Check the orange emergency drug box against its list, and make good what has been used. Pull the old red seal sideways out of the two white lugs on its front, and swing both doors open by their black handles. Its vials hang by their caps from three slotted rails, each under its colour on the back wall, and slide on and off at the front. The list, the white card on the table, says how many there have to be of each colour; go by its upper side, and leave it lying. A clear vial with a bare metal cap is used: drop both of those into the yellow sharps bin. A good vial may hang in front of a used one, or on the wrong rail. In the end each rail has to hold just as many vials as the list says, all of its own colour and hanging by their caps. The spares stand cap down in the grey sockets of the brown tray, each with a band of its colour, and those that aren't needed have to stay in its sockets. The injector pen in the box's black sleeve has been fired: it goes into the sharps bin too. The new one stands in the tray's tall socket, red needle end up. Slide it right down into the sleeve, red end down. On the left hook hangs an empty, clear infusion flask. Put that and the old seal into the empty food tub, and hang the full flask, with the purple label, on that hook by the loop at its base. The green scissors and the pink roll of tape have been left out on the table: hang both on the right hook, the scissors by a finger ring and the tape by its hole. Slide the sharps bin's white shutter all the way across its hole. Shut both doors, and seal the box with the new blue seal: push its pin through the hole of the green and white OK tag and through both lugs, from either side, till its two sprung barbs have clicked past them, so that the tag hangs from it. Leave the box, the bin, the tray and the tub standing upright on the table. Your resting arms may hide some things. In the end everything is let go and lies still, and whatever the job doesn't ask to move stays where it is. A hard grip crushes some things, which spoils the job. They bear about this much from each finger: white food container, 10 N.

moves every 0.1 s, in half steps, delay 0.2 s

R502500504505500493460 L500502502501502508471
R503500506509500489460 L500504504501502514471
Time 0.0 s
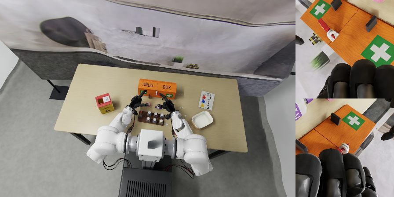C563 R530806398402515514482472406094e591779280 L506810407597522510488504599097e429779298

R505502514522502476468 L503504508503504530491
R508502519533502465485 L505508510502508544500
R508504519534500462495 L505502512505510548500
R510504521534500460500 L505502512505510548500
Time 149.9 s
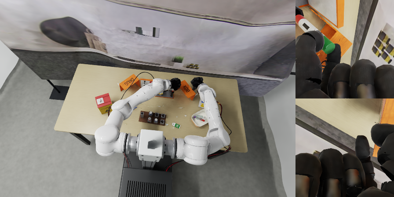C563 R604802438485599504485502401012e616757317 L565797435506596526587482546014e465753361

R507550507497502492500
R502546498
R502532496
R504516496
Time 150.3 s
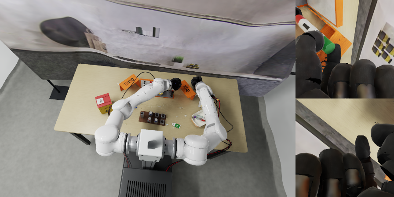C563 R608810442500600501484501401012e613757323 L565797435506596527587482546014e466752361

R502510498
R502506498
R502504498
hold
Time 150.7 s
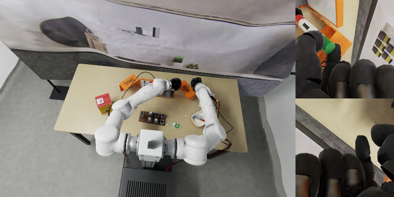C563 R608812442500600500484500401012e612757323 L565798435506596527587482546014e466753361

R502502498
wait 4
L500504500
L500510500
L500514498504500500491
L502514498
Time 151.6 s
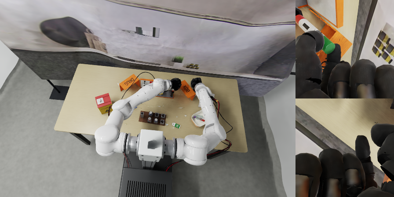C563 R608813442500600500484500401012e612757323 L565798435505596527587482546014e466753361

L502512496
L500510500
L502510500
L502510498
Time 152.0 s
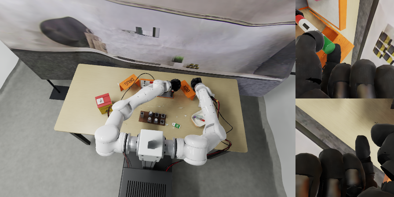C563 R608813442500600500484500401012e612757323 L565800435505596529587481546014e466754360

L502512498
L502514498
L500512498
L500514500
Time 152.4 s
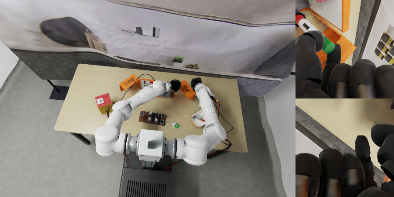C563 R608813442500600500484500401012e612757323 L565802435506596529587481546014e466754360

L500514500
L500514500
L502514500
L502514500
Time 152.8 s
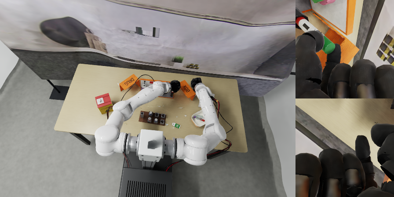C563 R608813442500600500484500401012e612757323 L564805435506596529587481546014e467754359

L500512498
L500512498
L500514498
L502512500
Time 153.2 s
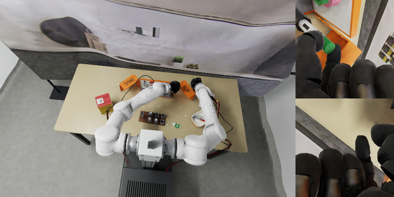C563 R608813442500600500484500401012e612757323 L564807435505596529587481546013e467755359

L502514500
L502514500
L500512498
L500512498
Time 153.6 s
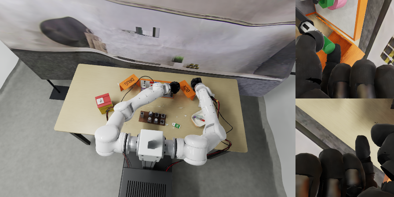C563 R608813442500600500484500401012e612757323 L565809435506596529587481546013e468755359

L500514500
L502514500
L500514498
L500514498
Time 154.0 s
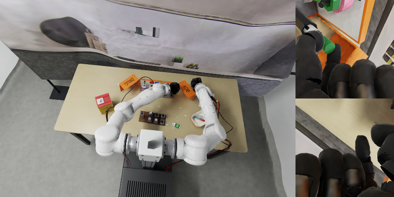C563 R608813442500600500484500401012e612757323 L564812435506596529587481546013e469755358

L500512498
L500512500
L500516500
L500514500
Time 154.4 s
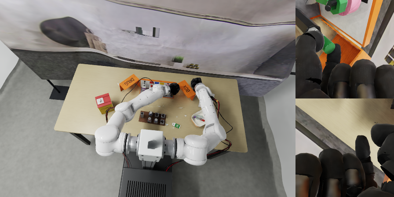C563 R608813442500600500484500401012e612757323 L564814435506596529587481546013e470756358

L500514498
L500514500
L500514498
L500508500
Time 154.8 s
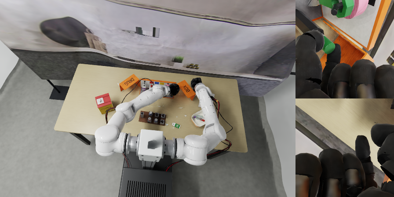C563 R608813442500600500484500401012e612757323 L564817435506596529587481546013e471756358

hold
hold
hold
hold
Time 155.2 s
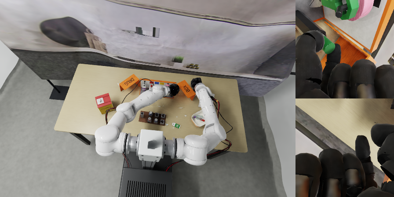C563 R608813442500600500484500401012e612757323 L565818435506596529587481546013e472756357

L500502498500500500519
L500502498500500500519
L500502498500500500511
hold
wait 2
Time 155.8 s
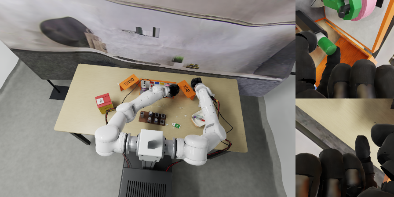C563 R608813442500600500484500401012e612757323 L565819434506596529587481546026e472756357

hold
L500492502
L500484500
L496466498
L492452501498498498500
L451448497496488496484
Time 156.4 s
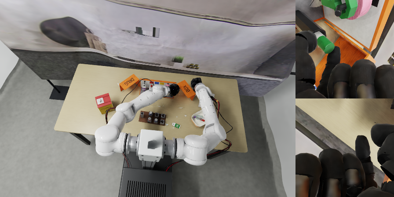C563 R608813442500600500484500401012e612757323 L564817434505596529587481546026e469756357

L413452493494478497484
L389468497494474497494
L392474501493474495500
L391480511491474495500
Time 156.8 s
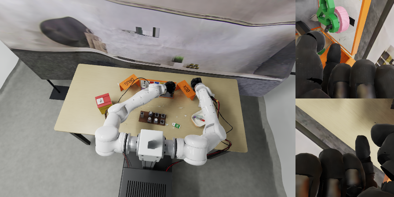C563 R608813442500600500484500401012e612757323 L552808434503596526581482556012e456759356

L389484517491472495500
L386486523492472497500
L388488525492472497500
L389488531494472497500
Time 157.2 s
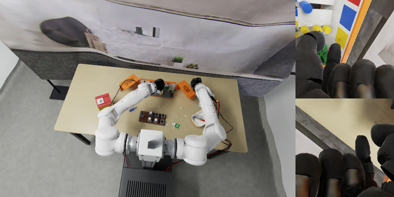C563 R608813442500600500484500401012e612757323 L529804436501598521568484572012e441763351

L389490531494472497500
L387492533492472497500
L387492535492472497500
L387494537492470497500
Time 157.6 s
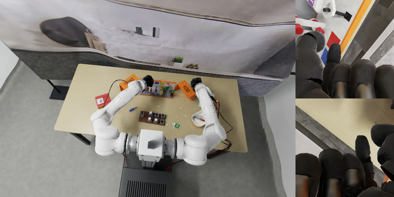C563 R608813442500600500484500401012e612757323 L506802442499599515552488585012e431762348

L387496539492470497500
L388498541492472497500
L388498545492472497500
L391502553494472499500
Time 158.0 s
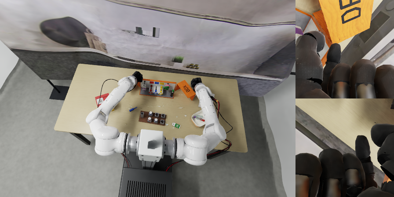C563 R608813442500600500484500401012e612757323 L484802449499600508533493594012e425760346

L395504557494472499500
L403512560494474497500
L410516563494476497500
L448534539496486498500
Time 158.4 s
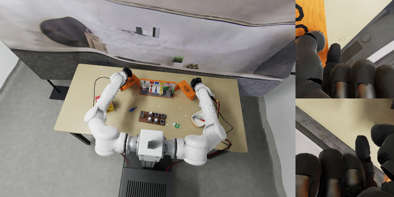C563 R608813442500600500484500401012e612757323 L462803459499600503514498599012e424757349

L479546516498494498500
L502542502
L502528500
L502512500
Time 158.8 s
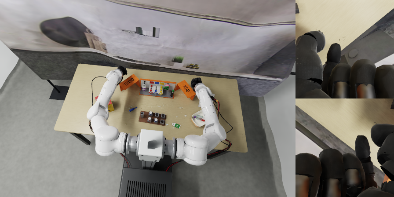C563 R608813442500600500484500401012e612757323 L453810466500600500506500600012e428755353

L502504500
hold
hold
R484500477500494500489 L509500473500504500490
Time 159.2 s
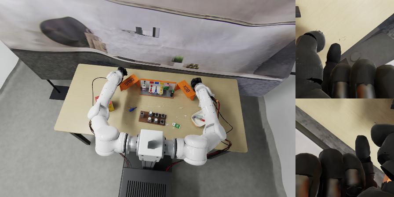C563 R608813442500600500484500401012e612757323 L453812466500600500505500600012e428755352

R467500453500490500489 L519500446500508500490
R458504442500488500500 L522502434500510500500
R454504440500488500500 L521502432500510500500
R456504440500486500500 L521502432500512498500
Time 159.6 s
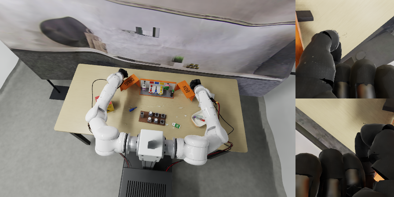C563 R605812436500600500488500401000e615758318 L455812459500600500509500600000e424758348

R458504438498484500500 L519502430500514498500
R452504440498484500500 L521504428500516500500
R450504443500482500500 L523504427500518500500
R445504449500482502500 L529504431498518498500
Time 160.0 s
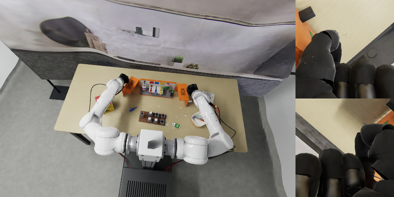C563 R598812426501600500496500400000e619757309 L458812448500600501515500599000e417760339

R441504454498484502500 L534504434498518500500
R434502464498484500500 L542504442500516500500
R431504471500484500500 L549504445500516500500
R428504479500484500500 L555504450498516500500
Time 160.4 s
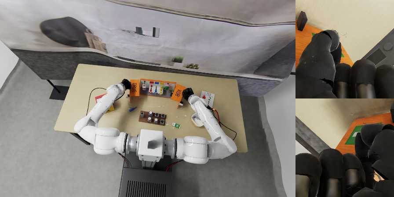C563 R586812415501600500509500400000e622756303 L465812433500600501528499596000e410759331

R426504485498484502500 L558502456498516500500
R425502495498484502500 L563502466500516500500
R428500505500486500500 L570502473500516498500
R427498515500486500500 L572502481498514498500
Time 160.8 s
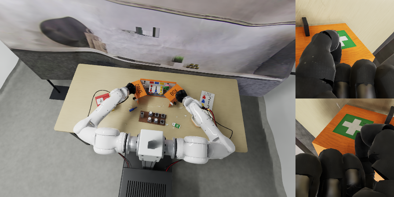C563 R572813411500600500519500402000e620758303 L475812424500600501538500592000e410760329

R430498523500486500500 L571498489500514500500
R437498532500486500500 L572498499500514500500
R441500536500486500500 L571500509500514500500
R453498537502490500500 L568498517500514500500
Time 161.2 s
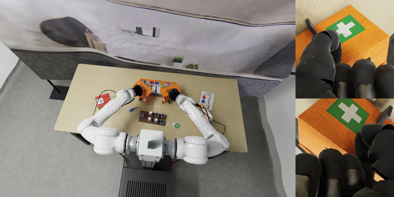C563 R558813414500600500529500404000e614762310 L489813421500600500547500588000e415763332

R461498534500490500500 L566498520500512500500
R467500533500490500500 L556496523500510500500
R471498535502492500500 L549498523500510498500
R484498524 L539498526500508498500
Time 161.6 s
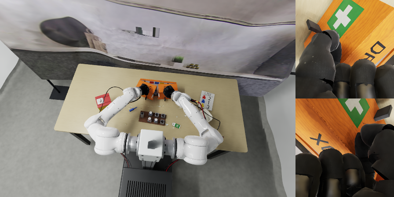C563 R549813421500600500536500407000e608764318 L502813424500600500555500584000e423765339

R495498513 L535498525500508500500
R496480482 L522498518
R496460456 L509496513
R493470467 L501476486
